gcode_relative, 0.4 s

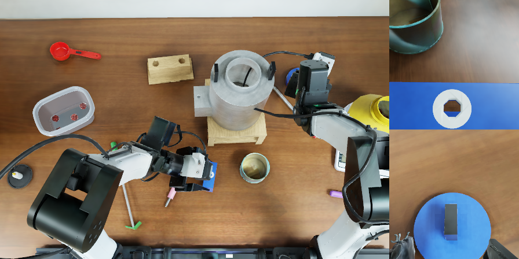R 480 -268 93, 74 -26 -62, -35 -94 -2, 37. L 211 10 47, -14 -81 -58, -99 17 0, 68. Camera 30 33 898, 35 1 -94, 1 -100 -1

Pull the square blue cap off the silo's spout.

T1 G91 G1 X0.0 Y0.0 Z0.0 A0.0 B0.0 C0.0 S37.6
T2 G91 G1 X-0.6 Y-0.2 Z-0.3 A0.1 B0.1 C-0.1 S27.1
